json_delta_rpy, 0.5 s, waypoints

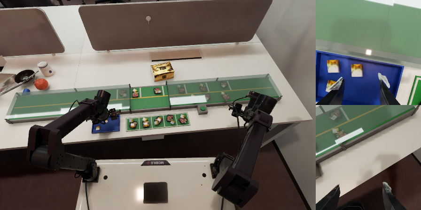R 225 -434 167, 57 -28 -77, -44 -90 0, 57. L 277 259 44, 28 7 -96, 24 -97 0, 52. Camera -166 0 866, 54 -2 -84, -3 -100 1

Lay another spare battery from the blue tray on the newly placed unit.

{"right": {"position": {"x": -0.1, "y": 0.1, "z": -0.4}, "rotation": {"roll": 0.2, "pitch": 0.3, "yaw": 0.6}, "grip": 0.66}, "left": {"position": {"x": 0.5, "y": 12.9, "z": -0.8}, "rotation": {"roll": -0.1, "pitch": 0.1, "yaw": 0.0}, "grip": 0.60}}
